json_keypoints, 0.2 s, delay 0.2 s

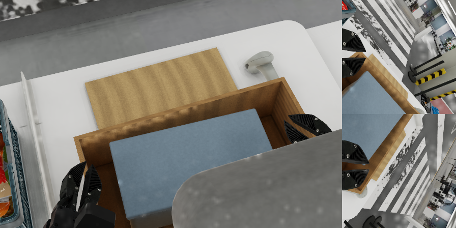R 423 -265 237, 89 24 -39, 39 -83 39, 10. L 453 139 239, 88 -31 -36, -47 -73 -50, 11. Camera 29 117 1069, 50 -17 -85, -32 -95 0
{"right": {"points": [316.4, -293.5, 283.9, 417.3, -252.3, 231.4, 429.3, -277.6, 243.4]}, "left": {"points": [347.2, 176.2, 281.9, 445.4, 127.2, 230.9, 459.9, 149.9, 246.5]}}

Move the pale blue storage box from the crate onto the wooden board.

{"right": {"points": [340.6, -305.8, 275.8, 431.3, -264.6, 207.4, 447.1, -283.6, 223.2]}, "left": {"points": [370.7, 164.8, 273.2, 458.0, 115.0, 205.9, 476.1, 131.5, 224.0]}}
